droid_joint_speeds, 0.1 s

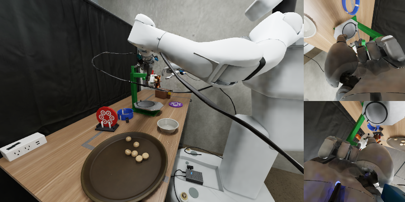R joints -69 -78 -12 -145 -37 -24 -5, 493 -96 299, 59 40 -70, -71 -16 -68, 25, tips -19 -139 243, -17 -173 243, -3 -140 142, 17 -141 135, 35 -148 125. L joints 13 53 19 -88 44 -71 -18, 548 158 312, 43 -11 -90, 41 -86 31, 34, tips -61 143 223, -60 187 225, -30 149 127, -9 151 124, 10 157 116. Camera 279 780 407, 33 -88 -34, -94 -35 -1

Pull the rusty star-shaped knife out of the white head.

[0.02, -0.16, -0.27, -0.09, -0.86, -0.16, 0.01, 0.72, 0.000, 0.000, 0.000, 0.000, 0.000, 0.000, 0.000, 0.000, 0.000, 0.000, 0.000, 0.000, 0.000, 0.000, 0.000, 0.01, -0.07, -0.21, -0.28, 1.03, -0.43, 0.76, 0.62, 0.000, 0.000, 0.000, 0.000, 0.000, 0.000, 0.000, 0.000, 0.000, 0.000, 0.000, 0.000, 0.000, 0.000, 0.000]
